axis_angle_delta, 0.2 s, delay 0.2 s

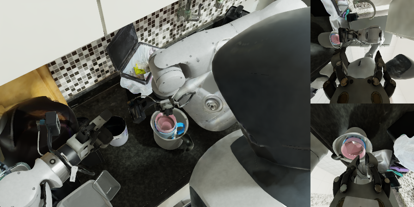R 364 -12 313, 3 -3 -100, 96 -27 4, 15. L 337 199 512, 26 -95 -15, -5 -17 98, 81. Camera 22 272 1107, 42 -30 -86, -58 -81 0

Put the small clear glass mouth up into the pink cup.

right position: 0.2 0.2 7.0; rotation: 0.72 -0.69 0.02 0.6; gripper: 5.0
left position: 0.0 0.0 0.0; rotation: 0.70 -0.40 -0.59 0.1; gripper: 8.2
